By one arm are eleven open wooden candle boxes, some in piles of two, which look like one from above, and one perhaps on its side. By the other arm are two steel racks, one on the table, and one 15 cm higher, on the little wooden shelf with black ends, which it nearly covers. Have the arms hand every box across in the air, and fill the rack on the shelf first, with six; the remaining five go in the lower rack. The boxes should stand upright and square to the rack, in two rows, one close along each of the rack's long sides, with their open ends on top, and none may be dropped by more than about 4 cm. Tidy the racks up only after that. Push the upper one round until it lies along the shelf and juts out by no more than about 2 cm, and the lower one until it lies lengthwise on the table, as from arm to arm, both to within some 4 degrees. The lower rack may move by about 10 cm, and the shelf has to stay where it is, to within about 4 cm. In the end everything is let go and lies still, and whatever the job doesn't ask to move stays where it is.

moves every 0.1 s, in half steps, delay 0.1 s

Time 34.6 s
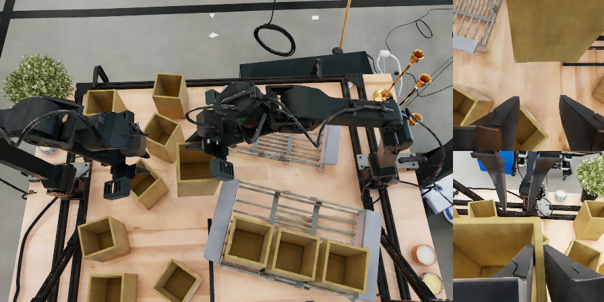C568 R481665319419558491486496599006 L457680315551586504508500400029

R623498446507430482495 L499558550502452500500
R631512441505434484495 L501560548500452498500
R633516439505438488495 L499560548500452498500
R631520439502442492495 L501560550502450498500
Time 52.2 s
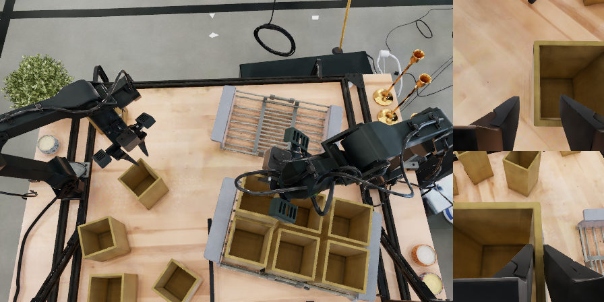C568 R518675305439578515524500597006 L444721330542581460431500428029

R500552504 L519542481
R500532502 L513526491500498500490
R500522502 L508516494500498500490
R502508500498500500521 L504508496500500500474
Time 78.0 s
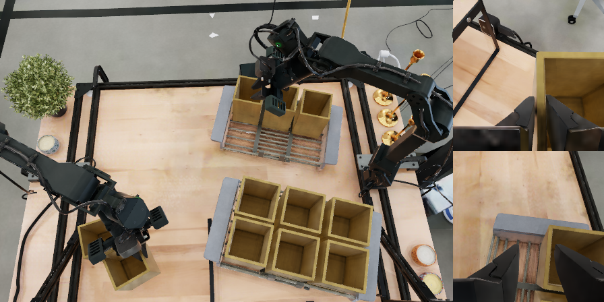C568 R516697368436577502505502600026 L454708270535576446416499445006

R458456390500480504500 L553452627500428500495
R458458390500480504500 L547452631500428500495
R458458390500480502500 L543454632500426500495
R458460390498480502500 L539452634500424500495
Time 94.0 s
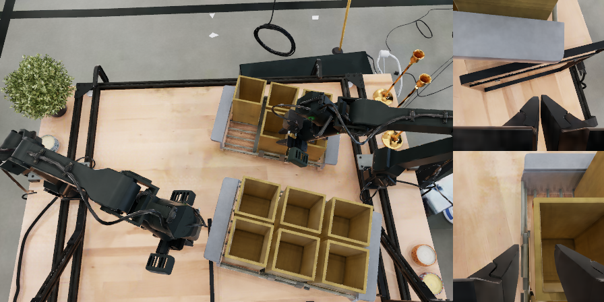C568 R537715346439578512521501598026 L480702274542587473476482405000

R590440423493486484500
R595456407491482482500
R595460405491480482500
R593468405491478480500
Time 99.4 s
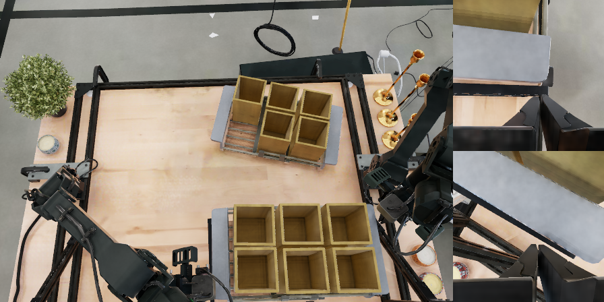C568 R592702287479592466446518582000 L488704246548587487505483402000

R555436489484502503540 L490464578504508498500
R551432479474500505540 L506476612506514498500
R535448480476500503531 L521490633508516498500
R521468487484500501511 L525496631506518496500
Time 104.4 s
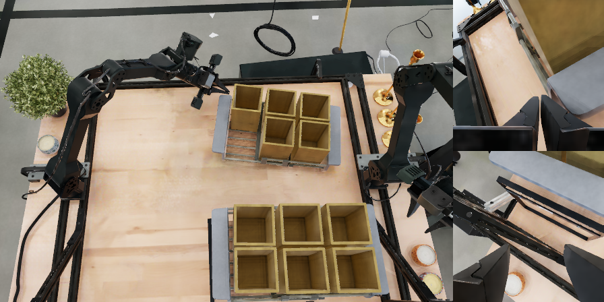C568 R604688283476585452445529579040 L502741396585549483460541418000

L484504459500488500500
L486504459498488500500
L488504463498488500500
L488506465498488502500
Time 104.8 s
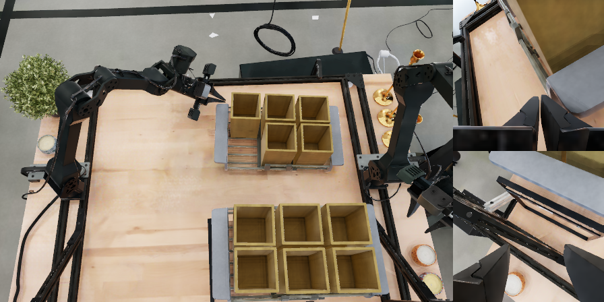C568 R604688283476585452445529579040 L499741389587549490467541415000

L491506472500492502500
L493504478500494500500
L496500502
L497496524
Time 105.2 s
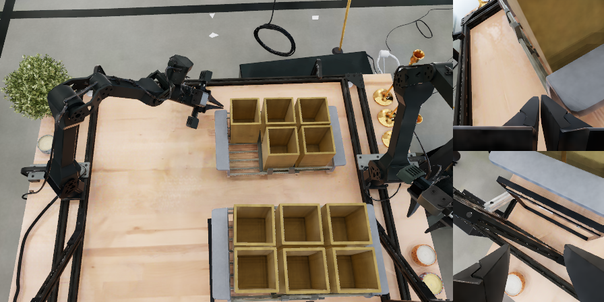C568 R604688283476585452445529579040 L497741384587549495472541413000

L497474526500502504500
L495452518502506504500
L496438470509520511500
L494436428513530517500
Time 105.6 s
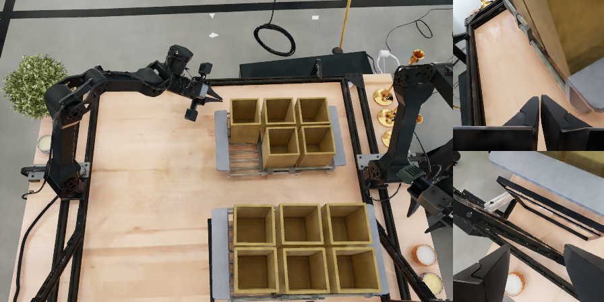C568 R604688283476585452445529579040 L497735387585552493468540414000

L496442394517538521500
L498450384517538519500
L498456380517538519500
L500460378517540519500
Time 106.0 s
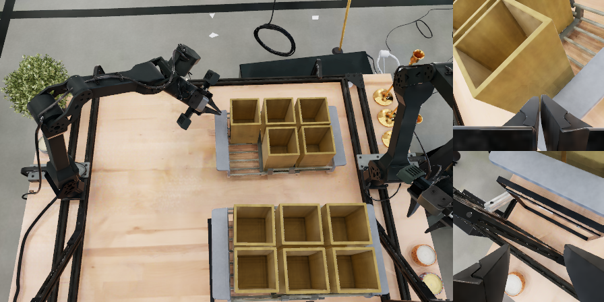C568 R604688283476585452445529579040 L496724367574564478442544431000

L500458378517540517500
L500460376517538517500
L500460378517536517500
L498460380517538515500
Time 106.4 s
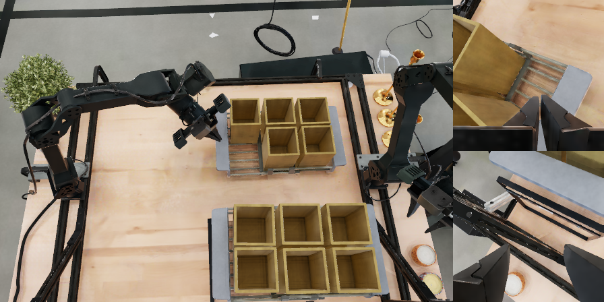C568 R604688283476585452445529579040 L496715342558575468421542455000

L498460380517538513500
L498462378517538513500
L498464384515534513500
L496466392515532511500
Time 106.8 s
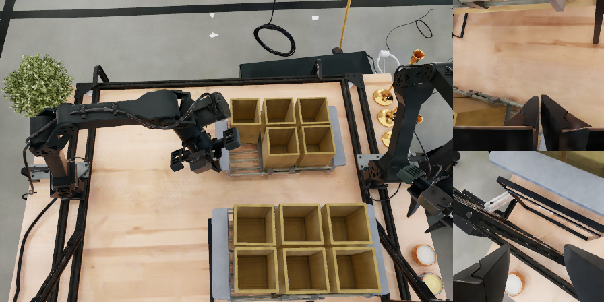C568 R604688283476585452445529579040 L496707317542583464409538482000

L498476424512524509500
L499484450508516504500
L501494480502506502500
L500500494
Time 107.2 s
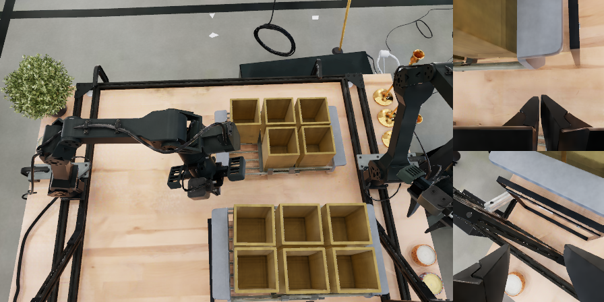C568 R604688283476585452445529579040 L496702303532588464406534499000

hold
hold
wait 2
L501510488
L499514474
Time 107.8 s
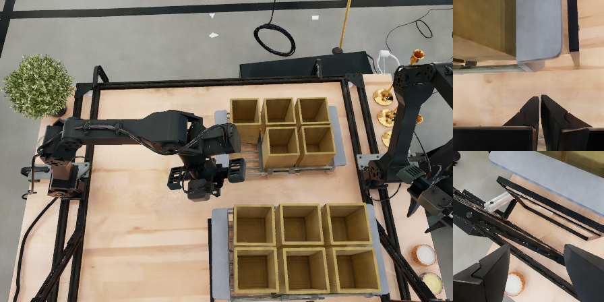C568 R604688283476585452445529579040 L496702303532588464406534499000

L500514468
L500508470
L501504480
L501502488
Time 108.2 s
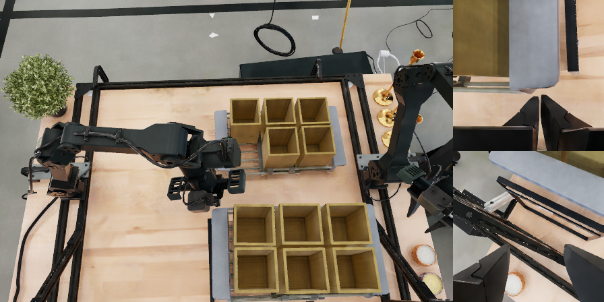C568 R604688283476585452445529579040 L496705297532588465406534499000

L499500488
L497500488500496500500
L497500484
L495502482498496500500
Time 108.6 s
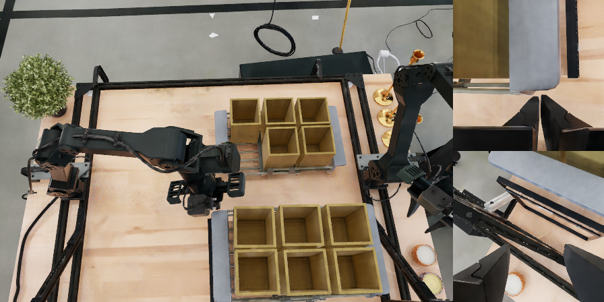C568 R604688283476585452445529579040 L495705295533588466406534498000

L495502484498496502500
L497500484
L498494508
L496488532
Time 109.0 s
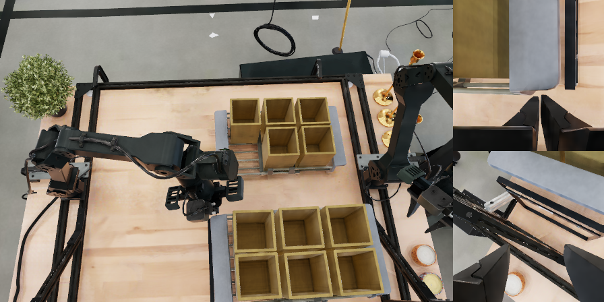C568 R604688283476585452445529579040 L495705293533588466406534495000

L480454537500500500540
L462422530502500500540
L459426512500500498531
L466448500500500498511
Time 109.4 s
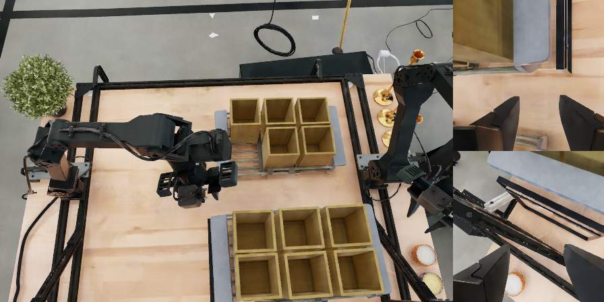C568 R604688283476585452445529579040 L490694299533588466406534495034

L484478497
L494492498
hold
hold
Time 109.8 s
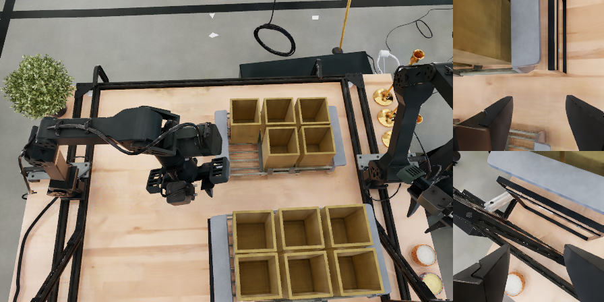C568 R604688283476585452445529579040 L487690299534588466406534496040

hold
hold
hold
hold
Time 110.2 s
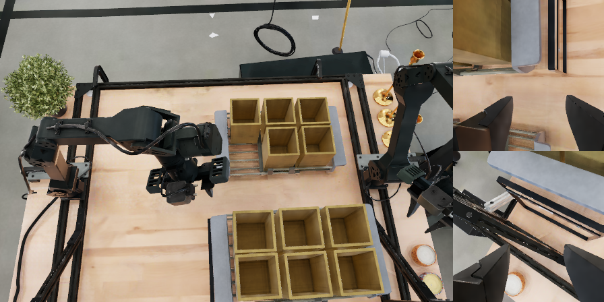C568 R604688283476585452445529579040 L487690299534588466406534496040

hold
hold
hold
hold
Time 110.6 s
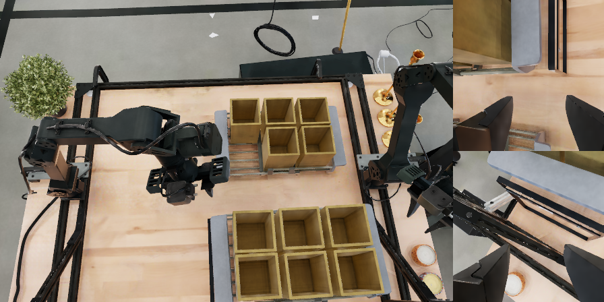C568 R604688283476585452445529579040 L487690299534588466406534496040

hold
hold
hold
hold
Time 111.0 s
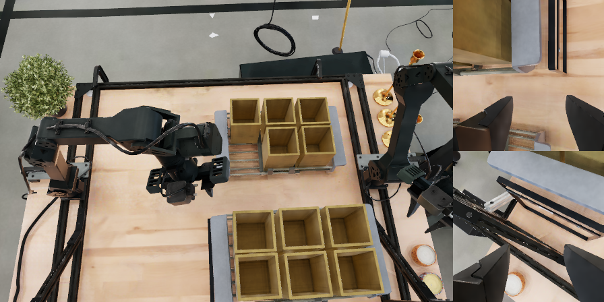C568 R604688283476585452445529579040 L487690299534588466406534496040

done
